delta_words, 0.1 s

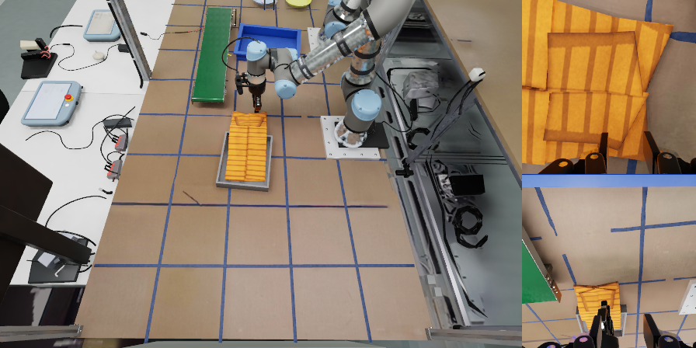R 68 697 1288, 0 79 -62, 100 -5 -5, 40. L 16 949 896, -1 100 0, -14 0 99, 34. Camera 1027, 4 87 49, 100 -4 0

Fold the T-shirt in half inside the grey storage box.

R right 0 close 1 L right 14 down 39 away 27 ccw 6 close 1
